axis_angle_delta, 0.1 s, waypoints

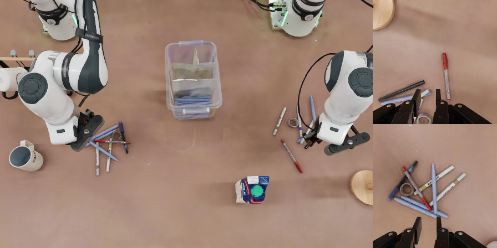R 556 -320 147, 0 -1 -100, 82 -58 0, 26. L 587 458 143, 11 6 -99, 32 -95 -3, 26. Camera 860 38 1059, -35 -1 -94, 1 100 -2

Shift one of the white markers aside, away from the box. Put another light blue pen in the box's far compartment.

right position: 0.0 0.1 0.0; rotation: 0.76 0.64 0.13 0.5
left position: -9.6 4.3 0.7; rotation: -0.25 0.30 -0.92 8.7; gripper: 2.6
